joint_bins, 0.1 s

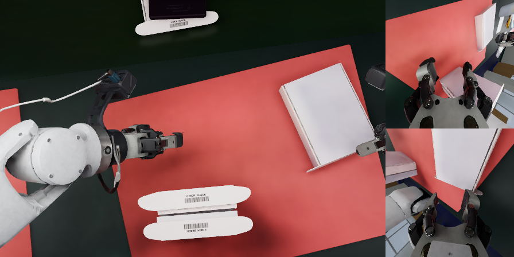R joints -61 -27 57 -84 6 -12 80, 344 -321 78, -8 56 -83, 25 -79 -56, 61. L joints 35 -48 -14 -93 -16 14 -37, 405 45 87, 15 -65 -74, -22 -75 62, 61. Camera 238 15 919, 21 -3 -98, -14 -99 0

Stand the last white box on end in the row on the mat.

132 127 125 130 126 129 127 128 128 128 128 128 128 128 128 127
